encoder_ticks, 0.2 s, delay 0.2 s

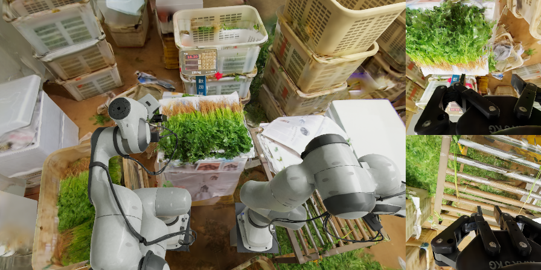R joints -28 1 -59 -145 1 146 -25, 21 -679 163, 0 -1 -100, 89 46 -1, 28. L joints 2 -63 10 -160 4 125 7, 348 280 441, 47 -2 -88, -1 100 -3, 88. Camera -183 29 1231, 50 2 -87, 2 -100 -2
1726,2064,1382,394,2063,3710,1766,28,2073,1335,2158,230,2091,3469,2129,88

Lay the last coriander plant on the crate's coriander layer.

1556,2268,1478,480,2355,3726,1496,28,2073,1335,2158,230,2091,3469,2129,88
